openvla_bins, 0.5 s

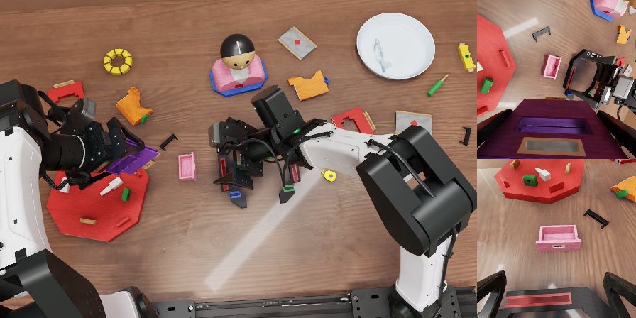R -42 4 849, -80 25 54, -5 -93 36, 92. L -204 -4 723, 54 4 84, 73 -51 -45, 80. Camera 850, -2 -33 -94

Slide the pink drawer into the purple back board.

120 125 129 130 129 131 255 128 128 128 128 128 128 110
